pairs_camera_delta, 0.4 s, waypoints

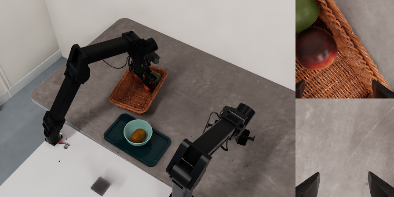R 319 143 1198, 17 23 96, 92 30 -23, 52. L -10 -73 1395, 22 65 73, 50 57 -65, 74. Camera 1154, 0 -63 -78

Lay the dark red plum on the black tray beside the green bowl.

R: position x=-1 y=+0 z=+0 rotation rx=+0.0 ry=+0.0 rz=-0.1 grip=+1 | L: position x=-6 y=-36 z=+29 rotation rx=+2.3 ry=+6.8 rz=+1.5 grip=+1
